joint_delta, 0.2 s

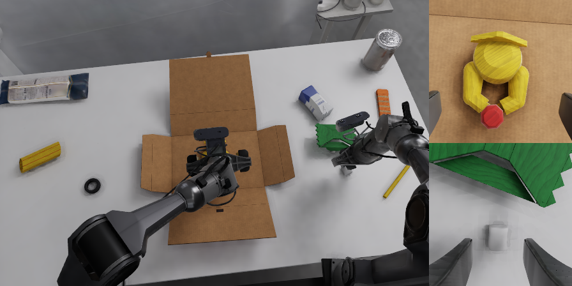R joints -2 96 -53 1 48 -29, 286 -382 60, 11 1 -99, 19 -98 1, 43. L joints -56 113 -80 36 47 -77, 330 -24 76, 53 -3 -85, -3 -100 2, 99. Camera -2 3 875, 43 -3 -90, -12 -99 -3

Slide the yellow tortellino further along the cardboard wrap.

R499501505502499499501 L500500500500500500501
